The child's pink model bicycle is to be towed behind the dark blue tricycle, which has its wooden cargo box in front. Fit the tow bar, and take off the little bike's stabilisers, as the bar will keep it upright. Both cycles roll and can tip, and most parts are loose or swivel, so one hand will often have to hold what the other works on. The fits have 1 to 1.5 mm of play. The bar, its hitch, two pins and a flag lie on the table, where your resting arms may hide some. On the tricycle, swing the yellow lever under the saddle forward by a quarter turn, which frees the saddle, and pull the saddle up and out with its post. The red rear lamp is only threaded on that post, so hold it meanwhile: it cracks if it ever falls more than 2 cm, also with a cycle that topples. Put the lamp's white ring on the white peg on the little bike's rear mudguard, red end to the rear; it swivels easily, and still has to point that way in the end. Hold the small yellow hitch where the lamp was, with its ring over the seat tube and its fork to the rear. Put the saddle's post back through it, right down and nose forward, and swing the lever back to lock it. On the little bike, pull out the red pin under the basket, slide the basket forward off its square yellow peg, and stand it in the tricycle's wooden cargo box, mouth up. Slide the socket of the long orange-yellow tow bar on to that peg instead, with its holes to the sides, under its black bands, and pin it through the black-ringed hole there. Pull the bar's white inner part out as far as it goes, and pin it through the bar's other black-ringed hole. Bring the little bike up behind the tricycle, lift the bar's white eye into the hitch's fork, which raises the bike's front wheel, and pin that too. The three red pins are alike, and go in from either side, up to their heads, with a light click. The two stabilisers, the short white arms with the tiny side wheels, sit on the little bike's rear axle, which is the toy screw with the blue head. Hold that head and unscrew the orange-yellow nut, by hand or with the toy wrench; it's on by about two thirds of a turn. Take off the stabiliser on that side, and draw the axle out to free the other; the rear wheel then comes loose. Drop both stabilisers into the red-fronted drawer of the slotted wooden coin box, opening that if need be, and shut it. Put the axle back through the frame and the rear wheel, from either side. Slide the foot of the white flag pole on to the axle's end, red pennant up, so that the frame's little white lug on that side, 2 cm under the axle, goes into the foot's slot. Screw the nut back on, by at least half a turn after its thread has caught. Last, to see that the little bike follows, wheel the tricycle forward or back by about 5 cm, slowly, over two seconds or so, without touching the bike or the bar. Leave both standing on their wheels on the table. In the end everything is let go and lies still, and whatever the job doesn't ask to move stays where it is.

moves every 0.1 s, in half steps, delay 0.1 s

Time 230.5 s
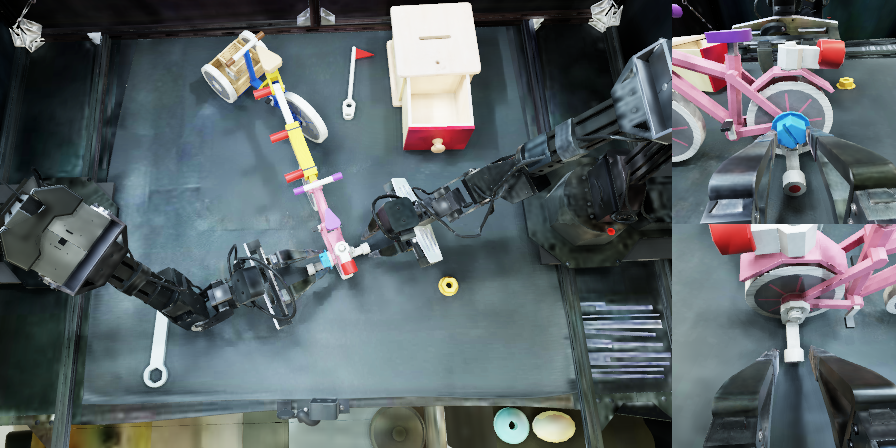C572 R508722310426563475463493593025 L492716303592501538538506408024

R484514497487496515500
R490514496492498508500
R494514494496498502500
R492510494
